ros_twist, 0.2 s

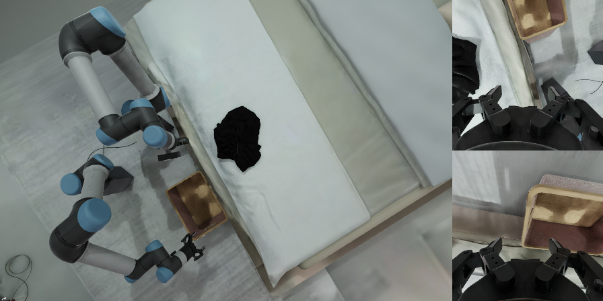R 730 -123 336, 22 52 -83, -96 26 -9, 85. L 330 259 597, 0 2 -100, -66 -75 -1, 85. Camera 598 327 1587, -6 6 -100, 79 61 -1

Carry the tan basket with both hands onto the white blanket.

right_twist: {linear: {x: 0.040, y: 0.076, z: -0.136}, angular: {x: 0.26, y: 0.15, z: -0.24}}
right_gripper: {position: 0.085}
left_twist: {linear: {x: 0.000, y: 0.000, z: 0.000}, angular: {x: 0.00, y: 0.00, z: 0.00}}
left_gripper: {position: 0.085}
